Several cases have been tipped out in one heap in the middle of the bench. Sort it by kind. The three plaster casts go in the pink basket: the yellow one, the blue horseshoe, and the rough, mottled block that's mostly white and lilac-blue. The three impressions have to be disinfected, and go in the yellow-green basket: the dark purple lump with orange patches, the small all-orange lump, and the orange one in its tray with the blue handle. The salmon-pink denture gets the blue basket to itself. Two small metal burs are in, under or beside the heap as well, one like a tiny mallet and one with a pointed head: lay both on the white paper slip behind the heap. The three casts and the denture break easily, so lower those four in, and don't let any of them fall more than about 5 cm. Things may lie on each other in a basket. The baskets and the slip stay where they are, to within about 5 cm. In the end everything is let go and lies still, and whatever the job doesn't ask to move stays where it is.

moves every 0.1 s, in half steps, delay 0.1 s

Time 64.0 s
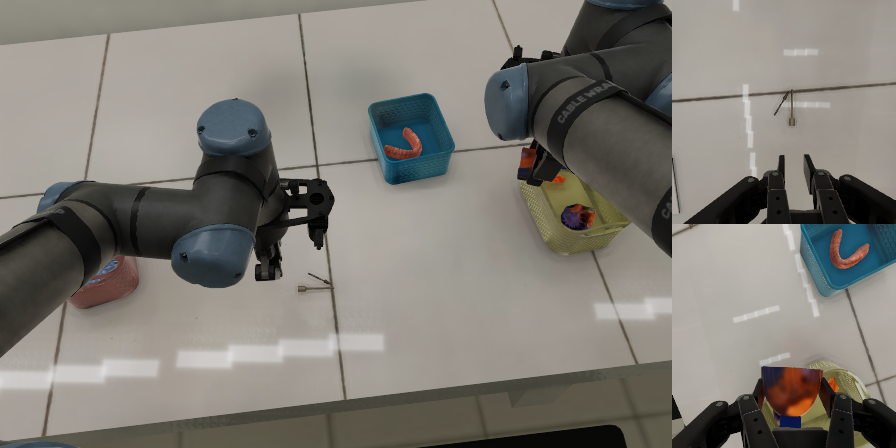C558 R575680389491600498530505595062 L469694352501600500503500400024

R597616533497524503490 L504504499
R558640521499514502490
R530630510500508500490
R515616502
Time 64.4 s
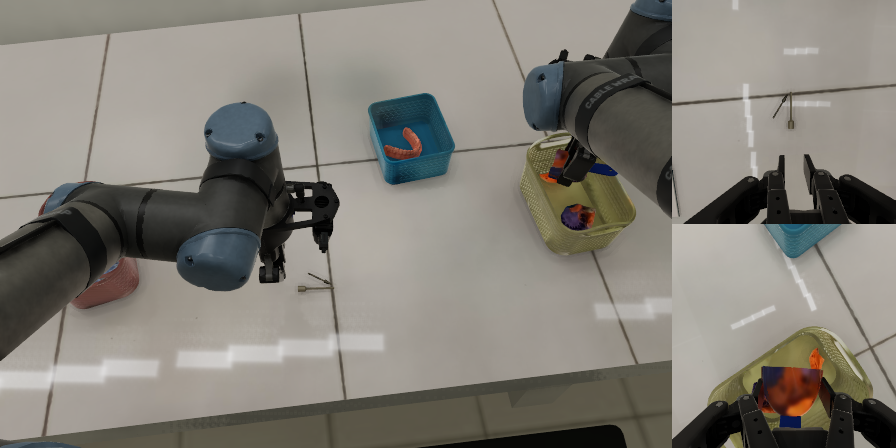C558 R587693393490599498539506592062 L470694352500600500503500400024

R506590500
R504570499
R501548498
R501532498
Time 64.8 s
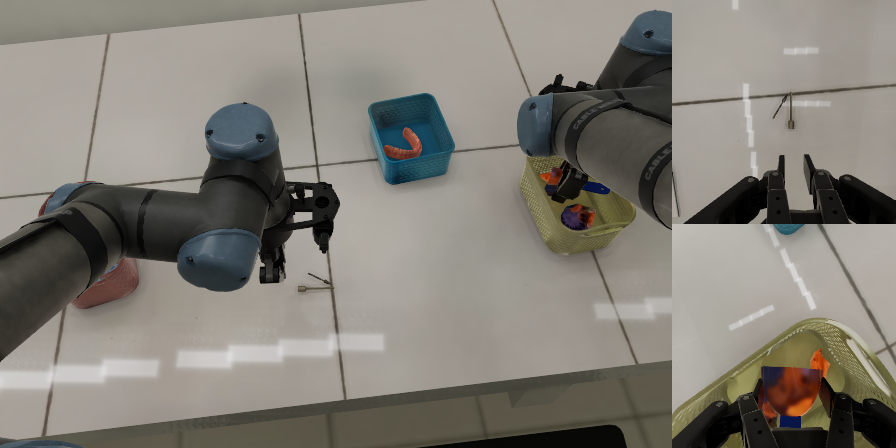C558 R587703393490599498540506592062 L470694352500600500503500400024

R501518498
R501512498
R501508498
R501506498
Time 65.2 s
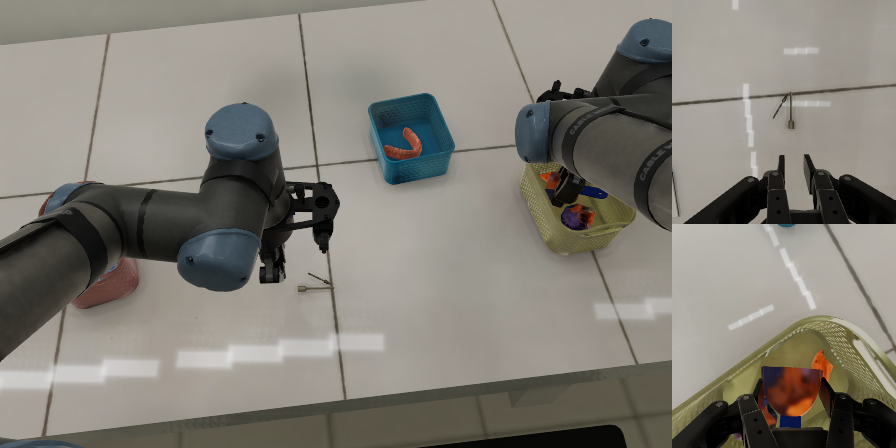C558 R587705393490599498540506591062 L470694352500600500503500400024

R499504498
hold
hold
hold
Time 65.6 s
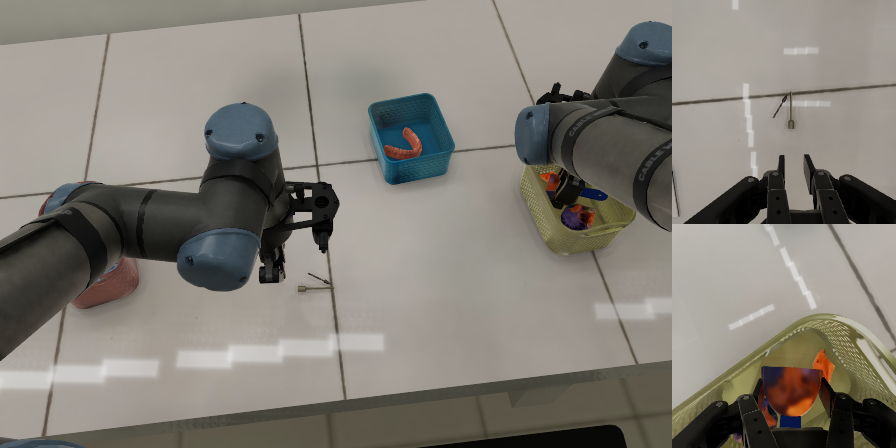C558 R588706393490599498540506591062 L470694352500600500503500400024

hold
R500498500501500502514 L506508500
R500498500501500502511 L515516500
R501490502501500502511 L529538500
R502482501500500500511 L544560500500498500500
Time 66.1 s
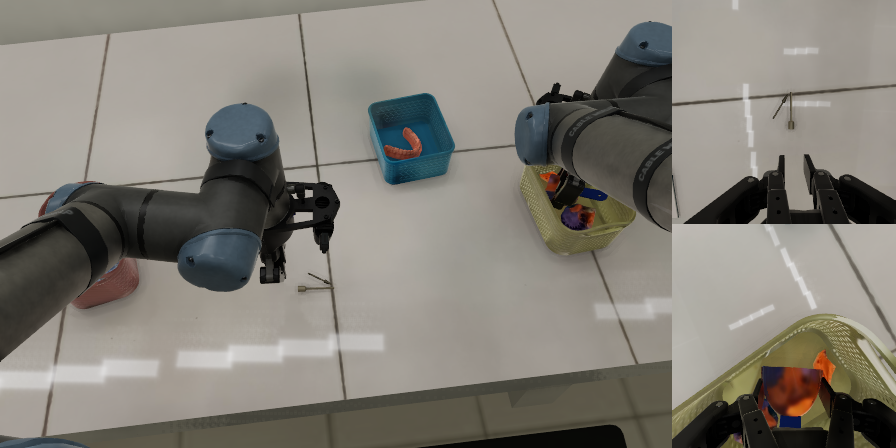C558 R587706393489599498540506592063 L471695352500600500503500400024

R505460503500500500510 L540578501
R507438502 L534590501
R507404504501500498500 L523582500
R507376502 L514572498
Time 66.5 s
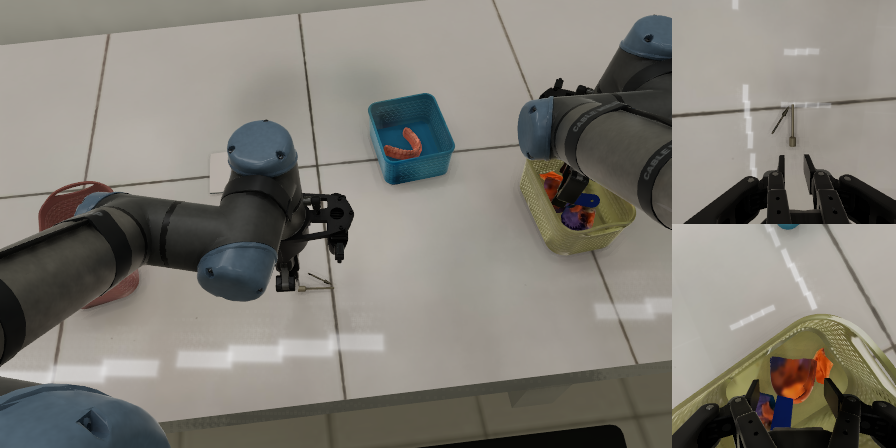C558 R588701393489599497540507592073 L475705352500600500504500400024

R507366502503500487500 L508558498
R505362503505500480500 L504548499
R502386501505500480500 L502534499
R502408501503500482500 L502522499
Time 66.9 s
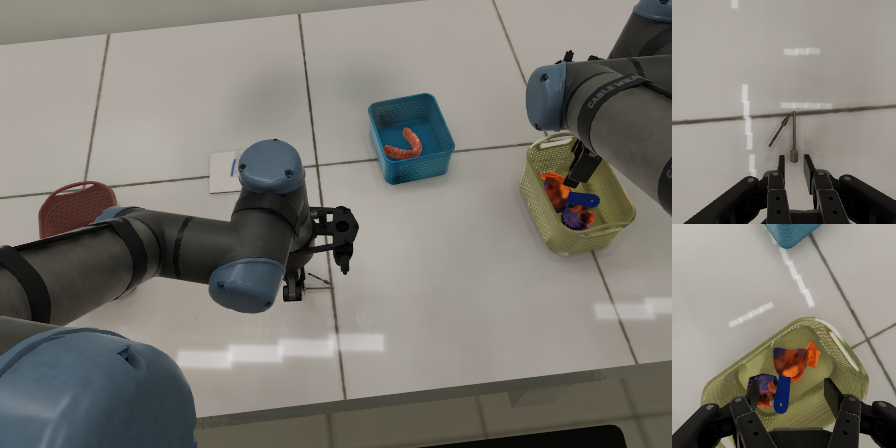C558 R589686393495600498540504592073 L476711352500600500504500400024

R501440502503500489500 L502512499
R501462502502500493500 L502506499
R501478502
R500488500
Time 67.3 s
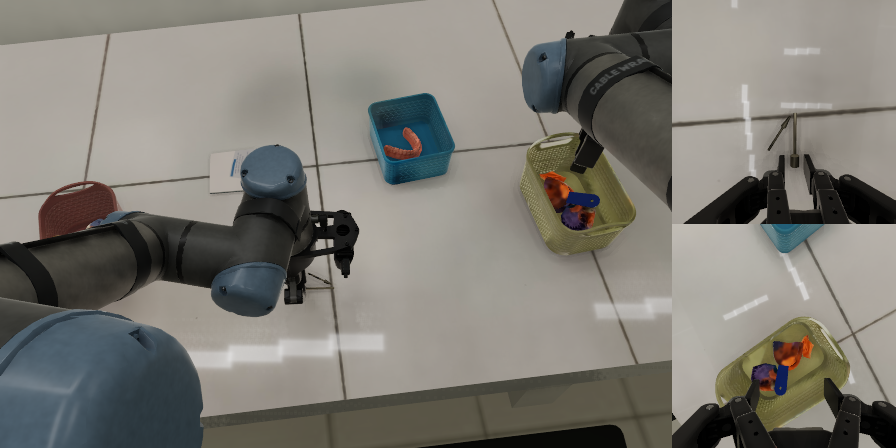C558 R589679393499600499540501592073 L476713352500600500504500400024

R500492500
R500494500
R500496500
hold
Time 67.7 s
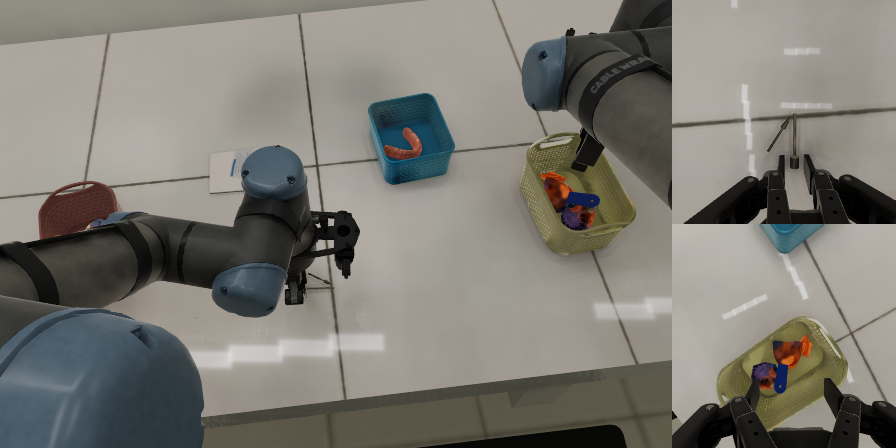C558 R589678393500600500540500592073 L476713352500600500504500400024

hold
hold
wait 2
L498500501500500500476
L498500501500500500476
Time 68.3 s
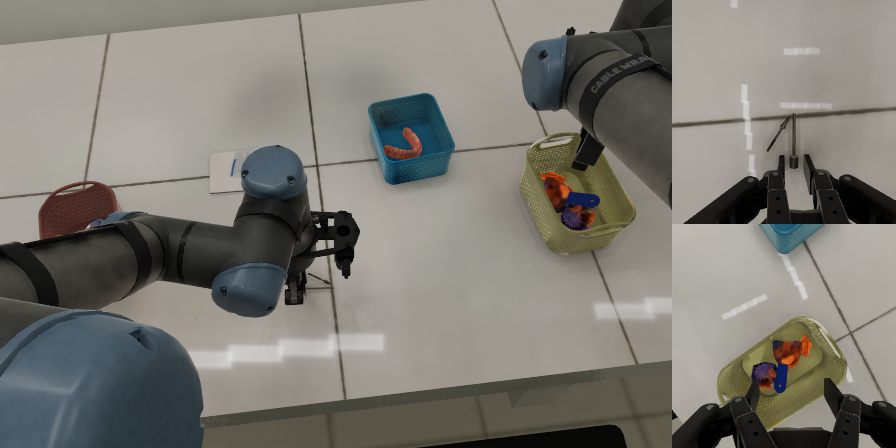C558 R589678393500600500540500592073 L476713352500600500504500400024

L498500501500500500476
hold
L500492500500500500486
L500486500500500500493
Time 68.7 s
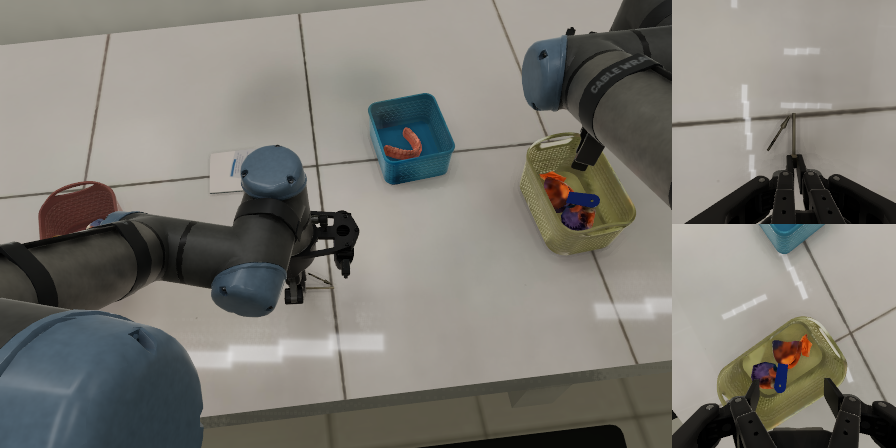C558 R589678393500600500540500592073 L476713352500600500504500400007

L500468500500500500493
L500452500500500500493
L497424505
L496402509
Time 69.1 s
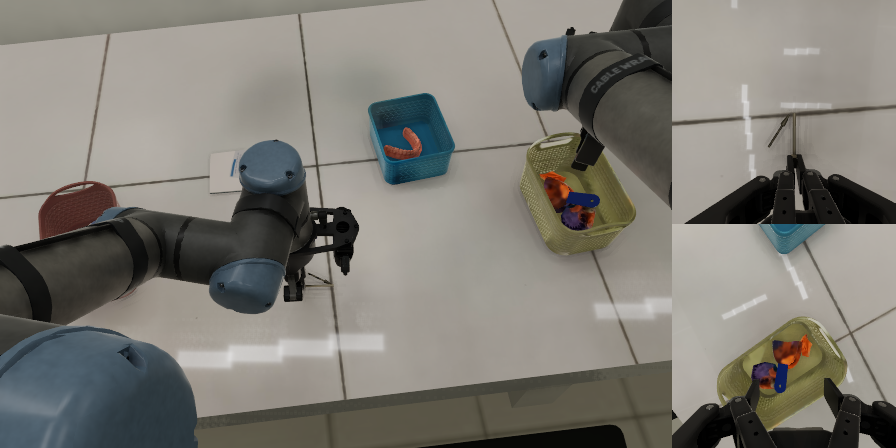C558 R589678393500600500540500592073 L476708352500600500504500400006

L489382526
L482368538
L476374548
L471384554
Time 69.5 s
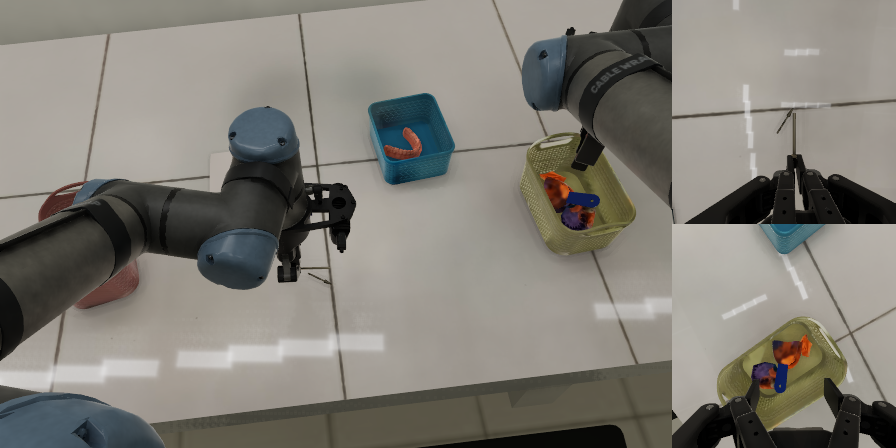C558 R589678393500600500540500592073 L474694355500600500504500400006

L476408548
L480430541
L487454527
L492472517
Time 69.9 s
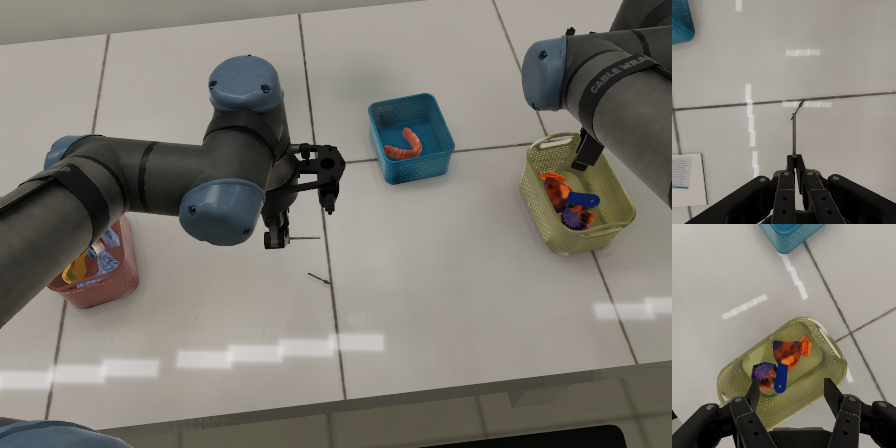C558 R589678393500600500540500592073 L471684361500600500504500400006

L496486509
L497494505
hold
hold
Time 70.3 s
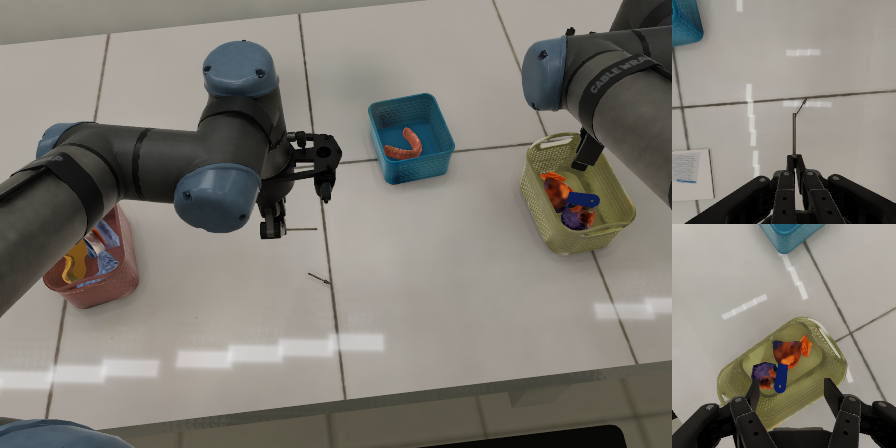C558 R589678393500600500540500592073 L471682362500600500504500400006

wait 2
L494504510
L487506520
L467516553500504500494
L448526581500506500494
L424536621500512500494
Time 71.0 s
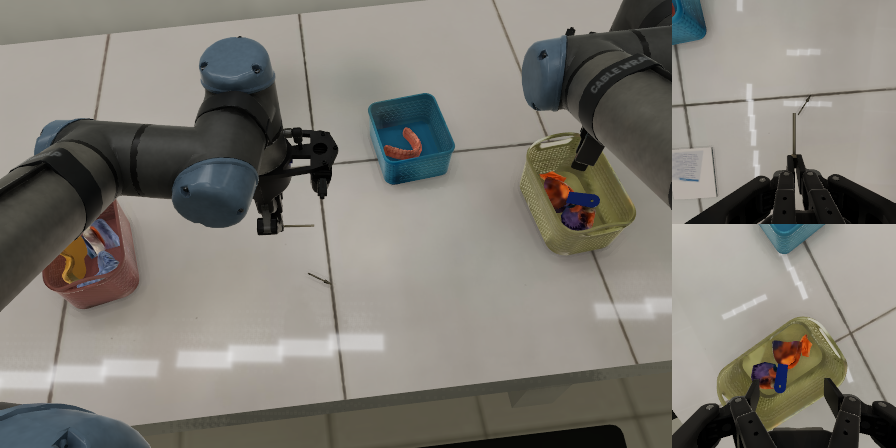C558 R589678393500600500540500592073 L468683366500600500503500400006

L403546652500514500494
L389552675500518500494
L380556687500520500494
L379568690500522500494
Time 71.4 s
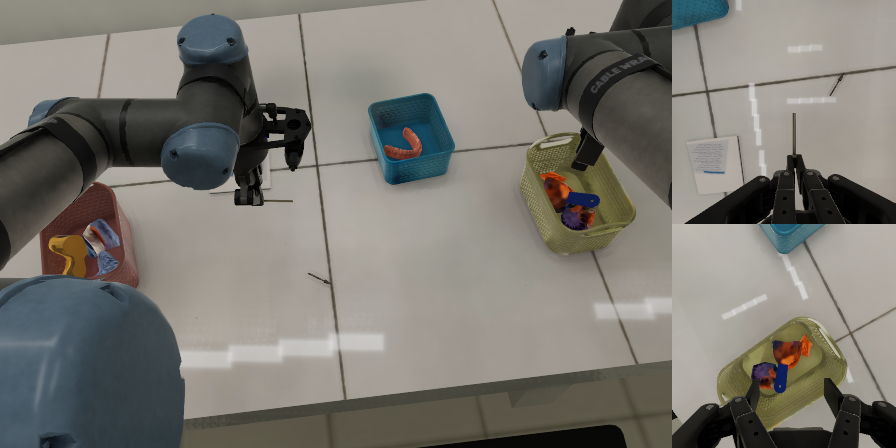C558 R589678393500600500540500592073 L457688384500600500497500400006

L379576690500520500494
L397596660500518500494
L417614627500514500494
L445608584500508500494
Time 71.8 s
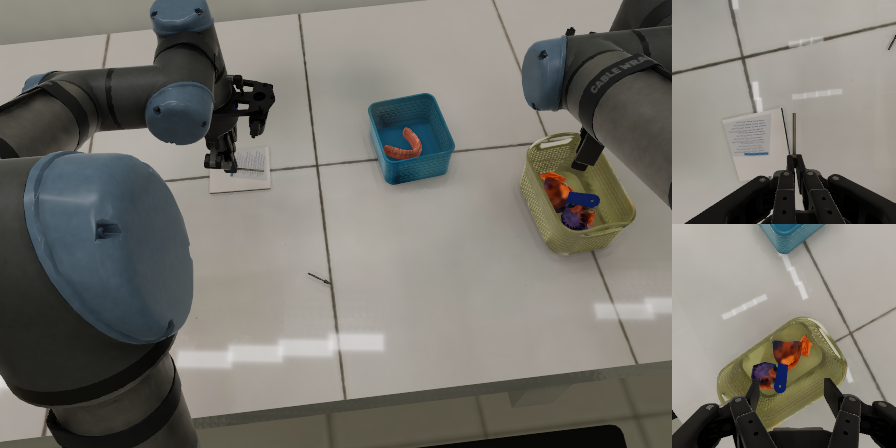C558 R589678393500600500540500592073 L444697405500600500489500401006

L467598551
L482580526
L491564513
L495544505
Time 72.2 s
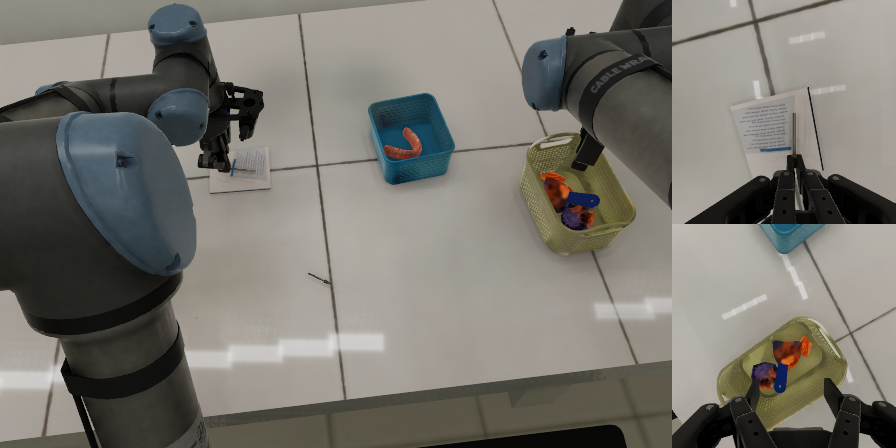C558 R589678393500600500540500592073 L440707411500600500487500401006

L498528501
L499518498
L499510498
L499506498
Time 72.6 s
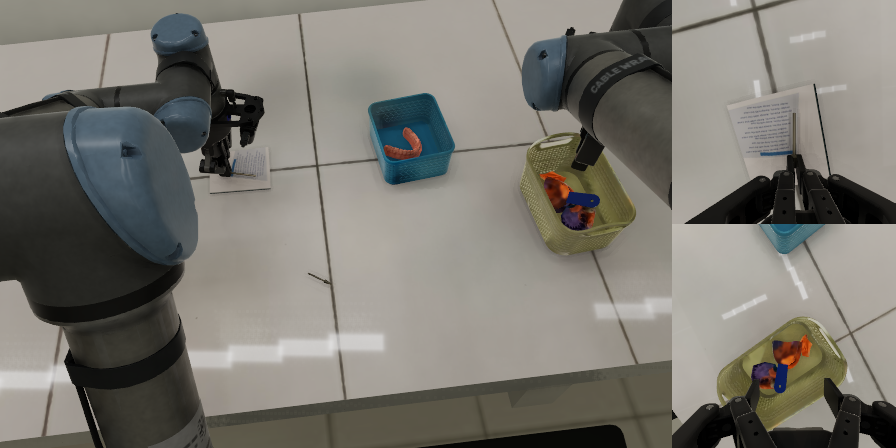C558 R589678393500600500540500592073 L439711412500600500487500401006

L499506498
L501504498
hold
hold
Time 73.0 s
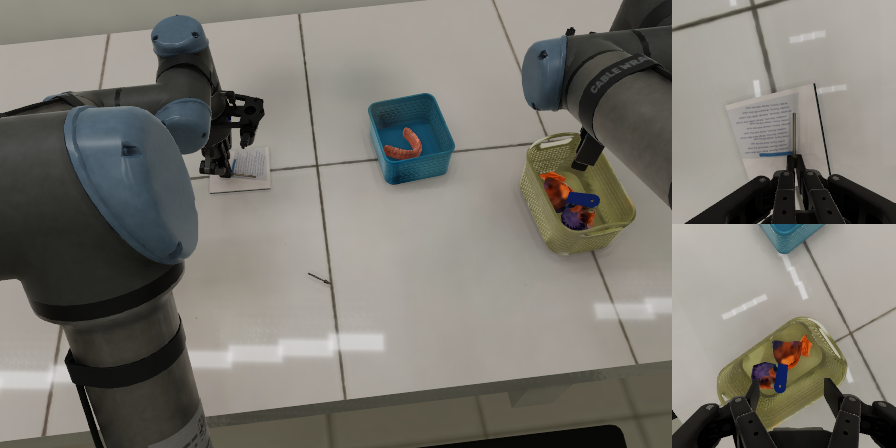C558 R589678393500600500540500592073 L439712412500600500487500401006

hold
hold
L501498502500500500514
L501498502500500500511
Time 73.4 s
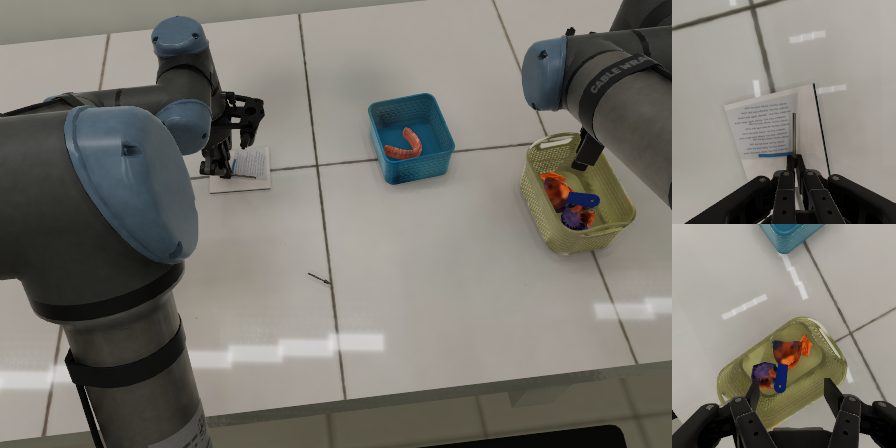C558 R589678393500600500540500592073 L439712411500600500487500401006

L501488502500500500511
L501480502500500500511
L501450502500502500506
L501420502
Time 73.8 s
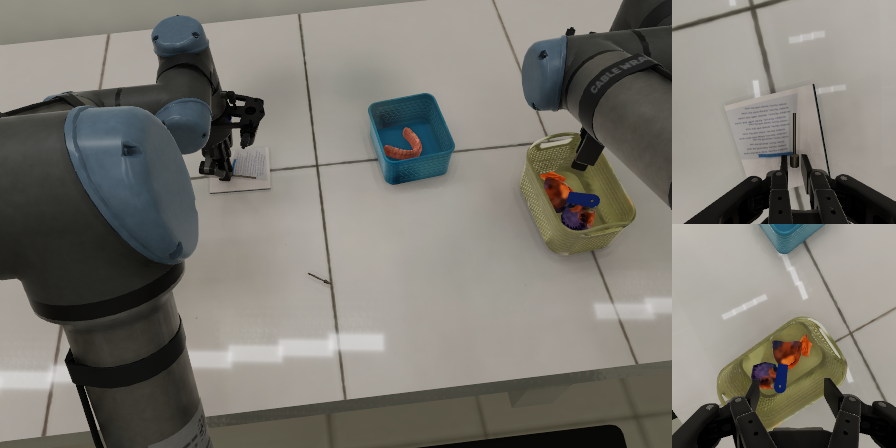C558 R589678393500600500540500592073 L439711411500600499487499401017

L503400497502506499500
L506390492502510499500
L530406460502514499500
L551424432500518500500
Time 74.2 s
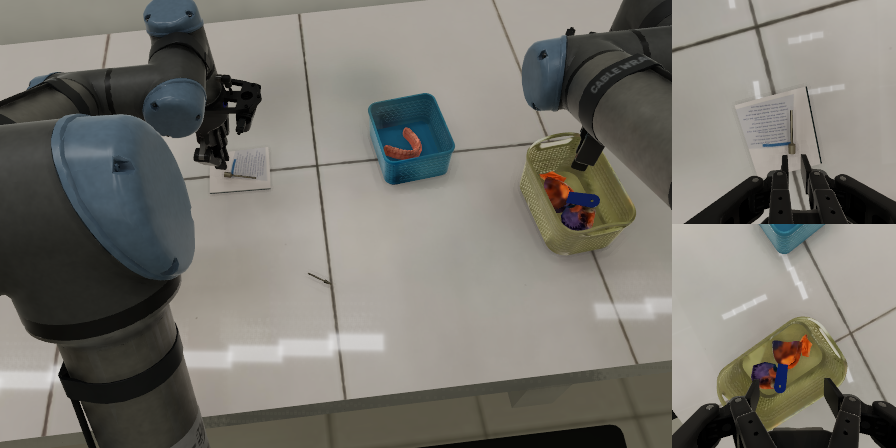C558 R589678393500600500540500592073 L440700411500600500484500401017

L582450392500526500500
L604472359500530500500
L619486338500536500500
L628494327502538499500
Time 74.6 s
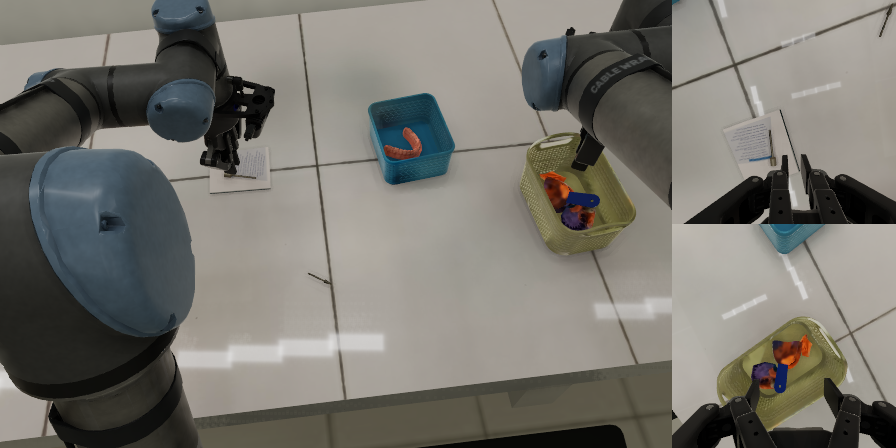C558 R589678393500600500540500592073 L450694398500600499474499403017

L633498321502540499500
L634500319502538499500
L621502333500534500500
L611502346500528500500
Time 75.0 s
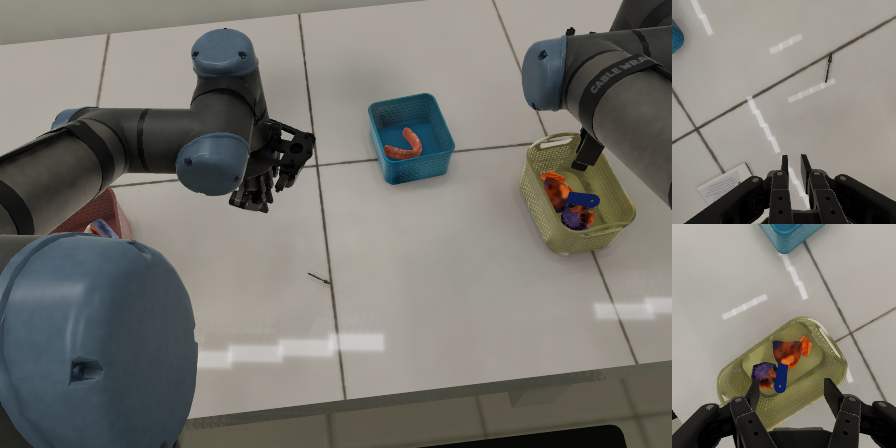C558 R589678393500600500540500592073 L466694376500600500459500409017

L585502381500520500500
L566500409500514500500
L541500441500508500500
L524498466
